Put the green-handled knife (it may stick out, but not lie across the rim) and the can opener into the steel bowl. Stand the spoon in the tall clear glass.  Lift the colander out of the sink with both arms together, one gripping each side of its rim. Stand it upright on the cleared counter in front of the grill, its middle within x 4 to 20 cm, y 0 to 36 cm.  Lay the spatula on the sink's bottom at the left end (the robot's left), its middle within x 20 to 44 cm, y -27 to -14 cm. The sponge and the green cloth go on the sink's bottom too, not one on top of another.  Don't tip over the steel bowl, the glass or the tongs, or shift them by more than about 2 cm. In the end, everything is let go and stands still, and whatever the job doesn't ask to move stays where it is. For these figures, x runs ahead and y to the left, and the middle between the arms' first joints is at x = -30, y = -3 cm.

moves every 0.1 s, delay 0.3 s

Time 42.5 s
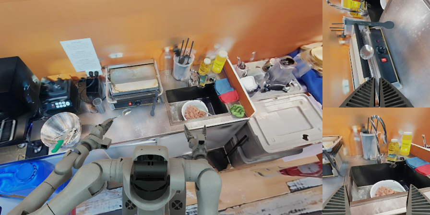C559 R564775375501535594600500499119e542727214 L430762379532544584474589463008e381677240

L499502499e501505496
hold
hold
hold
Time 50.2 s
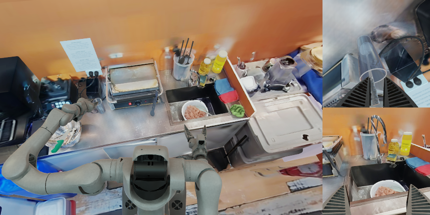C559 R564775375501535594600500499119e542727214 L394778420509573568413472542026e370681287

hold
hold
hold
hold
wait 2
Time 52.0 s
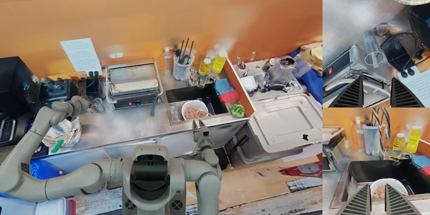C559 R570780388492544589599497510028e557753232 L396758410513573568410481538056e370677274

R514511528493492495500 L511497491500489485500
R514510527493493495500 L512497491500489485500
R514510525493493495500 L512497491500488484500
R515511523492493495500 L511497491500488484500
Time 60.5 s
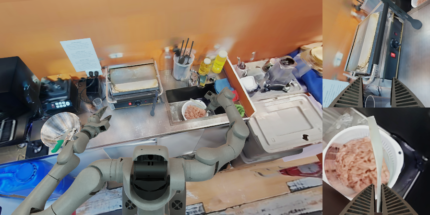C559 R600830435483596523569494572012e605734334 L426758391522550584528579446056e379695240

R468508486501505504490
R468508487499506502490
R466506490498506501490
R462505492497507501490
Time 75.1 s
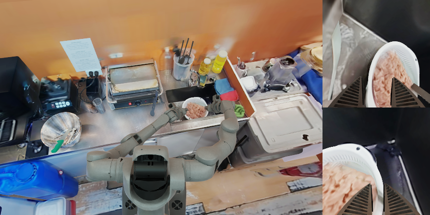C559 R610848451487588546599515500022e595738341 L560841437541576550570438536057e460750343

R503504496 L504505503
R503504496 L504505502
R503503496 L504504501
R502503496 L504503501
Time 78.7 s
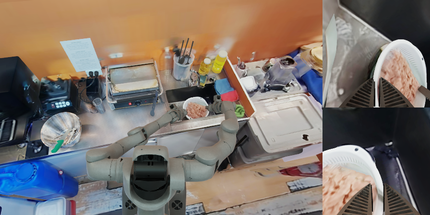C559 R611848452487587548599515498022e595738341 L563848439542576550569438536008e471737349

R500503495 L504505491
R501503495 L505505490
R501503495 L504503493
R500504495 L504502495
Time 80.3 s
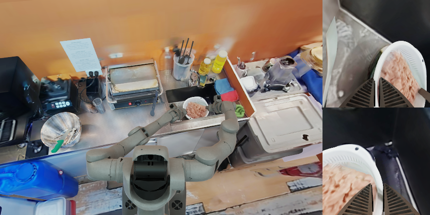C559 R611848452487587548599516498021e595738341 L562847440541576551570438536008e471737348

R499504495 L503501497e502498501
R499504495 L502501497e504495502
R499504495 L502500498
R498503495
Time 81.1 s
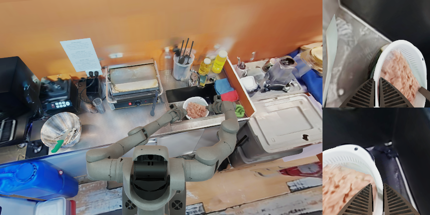C559 R612848452487587548599515498021e595738341 L562847439542576550569438536008e472736349

R499504495
R499504495
R499501495499499500490 L501498499500500500490
R499498495 L501496499
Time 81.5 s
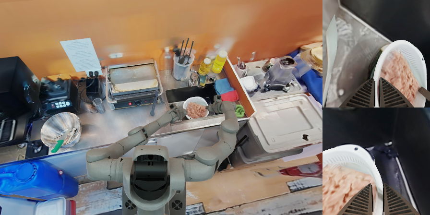C559 R612848452487587548599516498021e595738340 L562847439541576550570438536008e471737349

R499495495 L501493500
R498492496 L500490502
R498488497 L500485502
R498484498 L500482503502499499493
R499477499500500503490 L500475504503499498493
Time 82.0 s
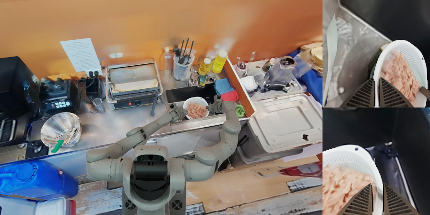C559 R612846451488587548599515499020e598737339 L563845438541576550570439536007e468740348

R499472498500501504490 L500469503503499498493
R499463498501501506490 L500460504504498497493
R499456499502501508490 L500454504506497496493e479512496
R499447499502501509490 L500446504507496495494
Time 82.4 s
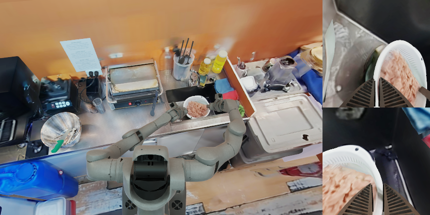C559 R612838451486587548598517498020e604733336 L562837438541575551570438535007e461746347

R498442498502501510490 L499441504507496495494
R498439498503501511487 L500438504508496495494
R498439498503501511488e512486491 L500437504508496495495
R497442497503501511488e508489494 L500439504508495495495
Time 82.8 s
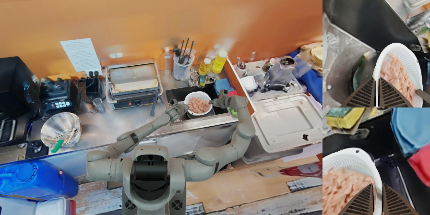C559 R612818451478583551596528497016e610726332 L562817439543569559566432532005e454750346

R497453493501501510489 L499442503507496495495e499508491
R497476492499501506490 L500465501504497496495e500507492
R498490497500500503495 L503486499502499497500
R497498498500499501495 L503496498
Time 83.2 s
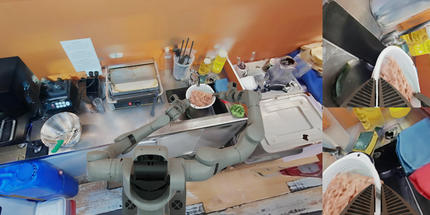C559 R612795451468577555591541496011e614721330 L561794440542560568560425528003e451752344

R497498499500499501495 L502496499
R497499499 L502496500
R496499499 L502496500
R496500499 L502496500
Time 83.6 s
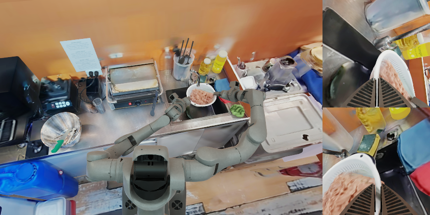C559 R613793450467576556590543496011e616719329 L562792440542558569559424528003e450754342

R497500499 L502496500
R497499499 L502496500
R496499499 L502496501
R496499499 L502496501
R496500499 L502496500
R496499499 L502496500
R486499489 L491496489
R476499480 L481496478500499499497
R476503476499498501490 L482500476
R476504475499497501490 L482501475500499500497
R473502474500497501490 L478500473
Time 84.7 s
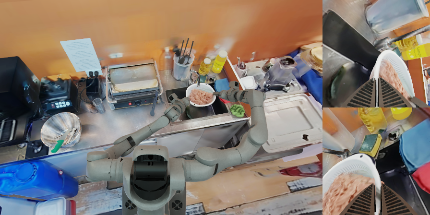C559 R608791447466576556590543496011e618719324 L558790437542558570558424528003e447756340

R480503480 L485500480e528540425
R482504480 L487502480498499501497e540537418
R481504478498498500490e505497482 L491508467496499499497e533527426
R480504476e505500480 L491508463496500498497
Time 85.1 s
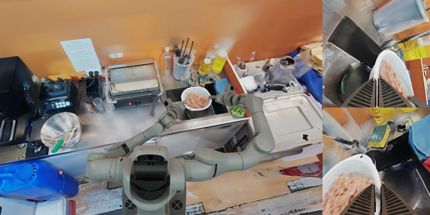C559 R600791440464575556590544499011e622717314 L548789431540556573558423527003e444764327

R478508473 L486502471
R477514469497498500491 L485503471499500499497e497508462
R476521464496498500492 L483503472
R474526460495498500492 L480504471499499500496
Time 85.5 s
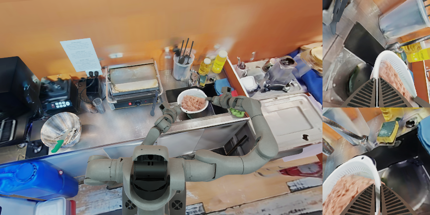C559 R592787435464574556590543501009e624716307 L542790421539558572557424530003e452773304

R472526459495498501492 L477503470
R471525458495497501492e496522476 L477503469499499500496
R471525458495497501492e493535479 L476503469
R470519461496497501491 L476502470500499500496
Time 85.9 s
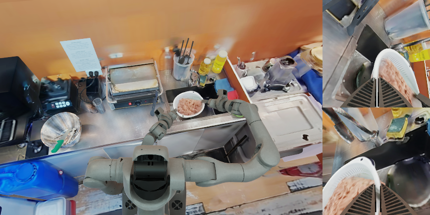C559 R583786427463574557590543503008e624720300 L534790410538558572556423532004e449775289

R468512464497497501491 L476501470e496493450
R468509465497497501491e490529483 L476500471500498499497e502489445
R468509465497497501491e489528483 L477501469
R476503477 L484499479
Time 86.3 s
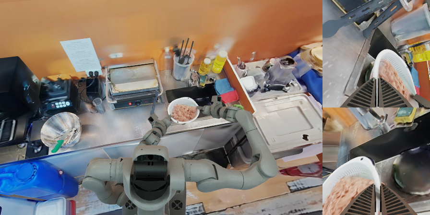C559 R573790416462575554590543504009e621729292 L523790399536558573557424532003e444774275

R479502481 L488500482500500500497e502488468
R479502481499498501491 L488500482e506485464
R479502481 L488500481500499499497
R481501483500498501491 L490499483
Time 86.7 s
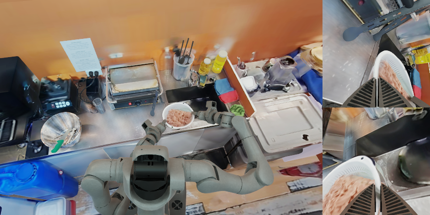C559 R565792407461576552590543505009e619736287 L515791391535558574556424533003e443770259

R482501484 L491499485
R482501485499498501491 L491499486e500487477
R483501485 L492498486500500499497e504485475
R483500485 L492499485
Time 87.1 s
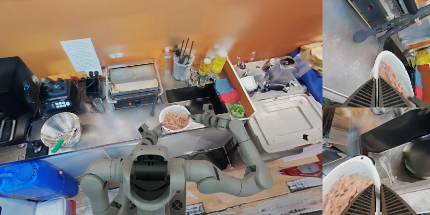C559 R559792401461576552590542506009e618738284 L509791384533558574555424535003e442765248

R482500485500498501491 L491499486500499499497
R481501486500497501491 L491498486
R481501487499497502491 L490498487e499484479
R481501487 L490498488e500483479
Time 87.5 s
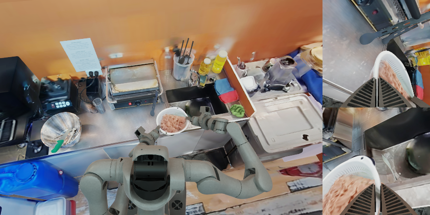C559 R554792397460576551590542507009e617739281 L505791380532558575555424535003e441760240

R481501487 L490499487499500499497
R481501487 L490499487
R477500486500498501491 L486499486500499499497
R472500485500497501491 L482498484
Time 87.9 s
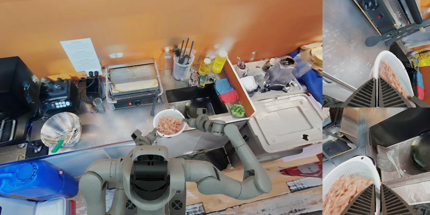C559 R549792393459576550590543509009e616740279 L499791375532558575554424536003e439754233

R466500484499496501491 L476498481500498499497
R462499484499496501491 L473498481
R460497485500496500491 L471497481500498499497
R472496490500497500491 L483496487
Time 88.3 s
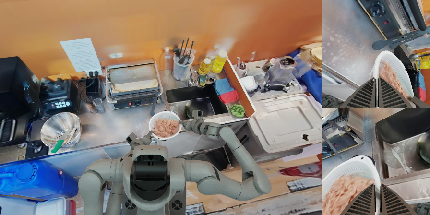C559 R539793389458576549590543510009e616740279 L490791370530558576554424537003e434746226

R471496494500496501491 L483496490500498498497
R464497496500495501491 L476496491501497498497
R460494497501495501491e506490531 L472496491501497499497
R461492503502494500491 L473495495501497499497
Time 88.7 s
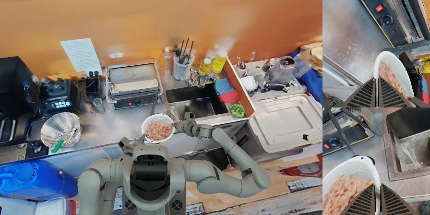C559 R528793385456577547589543513009e617739284 L479791365527559576552425540003e428734218

R461492508502493500491 L474494498501496498497
R464487513503493501491 L478492501501496498497
R464486518503493502490 L479493505501495498497
R462490520502493502490 L478495508501494499497
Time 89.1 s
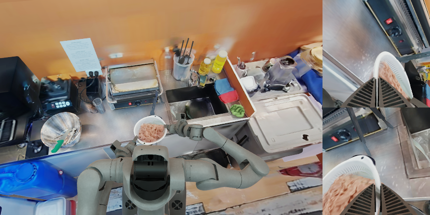C559 R513795384454578543589543517010e616740295 L466792362522559578550425543003e425726214

R461490521502492501490e476513544 L477496508501494499497
R472490515502494501490e490498533 L487496506501496498497e495501502
R475489517502495501490 L489495508501497498497e495505503
R469493519501494502490 L484497510501496499497
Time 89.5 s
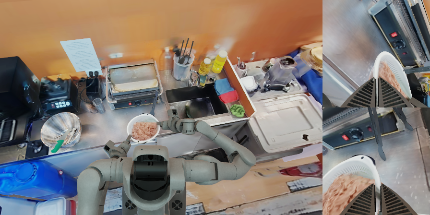C559 R500795390450577540587543525010e608748309 L455791363515559579546425547003e425723213

R464494521501492502490 L480497512501494500497
R473494515501494501490e487493529 L486498509501496499497
R473495514501494501490e489490529 L485499509501496499497
R473496516501494501490 L485500510501496499497
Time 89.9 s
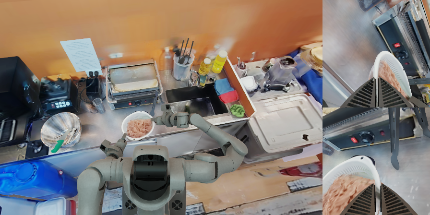C559 R491794397447577537585543532010e601749321 L448791367510558580543424550003e425725214

R472497514501494502490 L485500510501496499497
R476498511501495502490 L488501508501496500497
R483499506500496501490e494491516 L492500506
R489503502e501490510 L497505503e495504503
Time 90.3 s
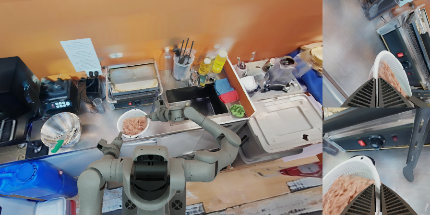C559 R482794403445576533582543537010e596747331 L441792370506558581539424552003e426729216

R494503501 L500506503e494503503
R496506499 L502507502
R497506498 L502506502
R497507498 L502505502
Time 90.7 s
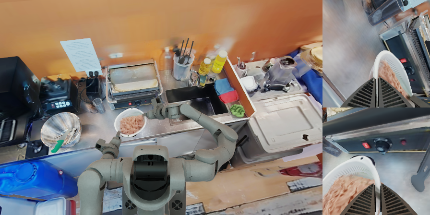C559 R478796405444576532581543540009e593746335 L438794371503558581538424553003e426731217

R497506498e504495501 L502504502
R496506498e504494502 L502504501
R498504499 L503503502
R498504498 L503503502
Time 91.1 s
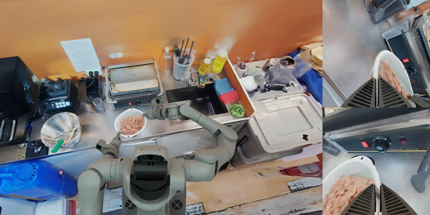C559 R478799405443576532581544539009e593746335 L438797371503558581538424553003e425732217

R498503497500499500535 L503501502500500499540
R499503496500499500535 L503499501500500499540
R499502497500499500526 L501499500500500500529
R500502499500499500505 L500500500500500500506
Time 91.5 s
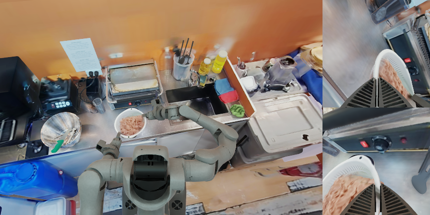C559 R477799405443576532581543540016e594745335 L439798371504558582538424552014e425732217

hold
hold
hold
hold
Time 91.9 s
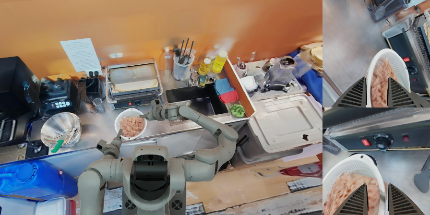C559 R477799405443576531580544541041e594745335 L439798371504557582537423552042e426732217

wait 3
R506487497 L499496497
R512473494 L499492494
R514464494 L499489492
R510476497 L500493494
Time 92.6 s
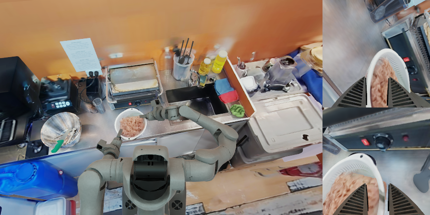C559 R477799404443576531580544541041e595744335 L439797371504557582537423552042e426731217

R519492496503499495540 L500493495
R530500493504499492540e520481495 L499490494
R535501491505498491528e523478492 L499488492
R537502498506498491510 L498488492
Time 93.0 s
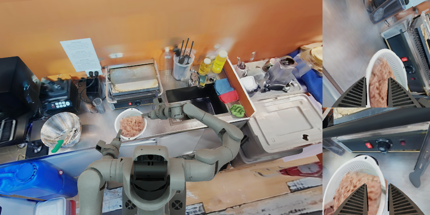C559 R483791401444577532581541542059e601739334 L439794369504558582537423552042e426727215

R537507499506498489500 L497488493
R538510499506498489500 L497488494
R523505500504498493500 L498492496e493489498
R523506504503498493500 L496492497500502500500e488489499
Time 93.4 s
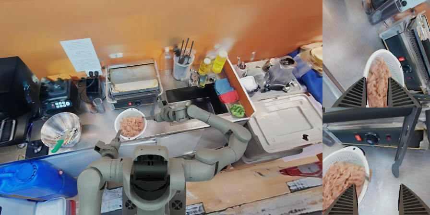C559 R497793399454582536584527547086e607734331 L439790366504558582538423552042e425722213

R529507509505496491500e508488498 L495489498500503500500
R533507512507496489500e509487497 L497489498500504501500
R533504516507496489500 L496490499500504500500
R532504517507496489500 L495490500499505500500
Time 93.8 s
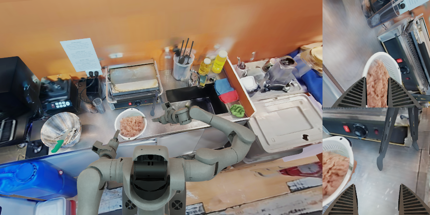C559 R508797399463584539585514551086e610731329 L436786365505557582538423551042e422717212

R531506517507496490500 L496490500500505501500
R530506518506496490500 L496490501500505501500
R530506519506496490500 L495490501500505500500
R529505521507496490500 L495492500499505500500
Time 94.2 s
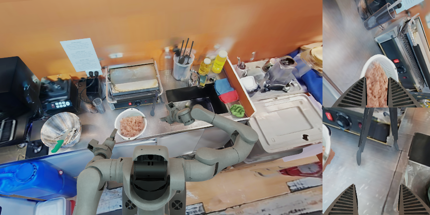C559 R521799406473585546582495557086e612728328 L433781365509557581541423549042e416713213

R528505522506496490500 L495493500499505500500
R527505523506495491500 L495493500499504500500
R526503525506495491500 L494492500500504500500
R516503514503498494500 L497496500500503501500
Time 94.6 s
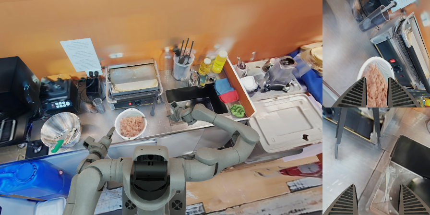C559 R534802414483584552577478560086e613727327 L430777366514557581543423547042e411708214

R516502515504498494500 L497497499499503501500
R520502523506496492500 L495493500499504500500
R524503525506495491500 L494493500499505500500
R515501516504497494500 L498497499500504500500
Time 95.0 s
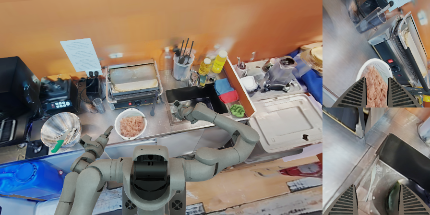C559 R542804422489581557571466562086e613727327 L428773367517557580545423545042e406704215

R516501516504497494500 L500500499
R521502524505496492500 L501501499
R525502527506496492500
R515500518504497495500
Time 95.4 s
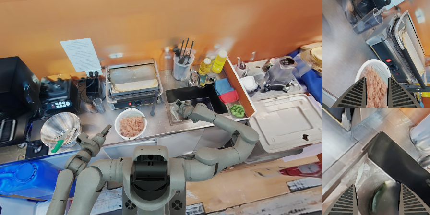C559 R550805430494578562562454563086e613727326 L426771367521557579547423543042e404702217

R513499519504497495500
R517499527506496493500
R519500530506496492500
R510498520504497496500
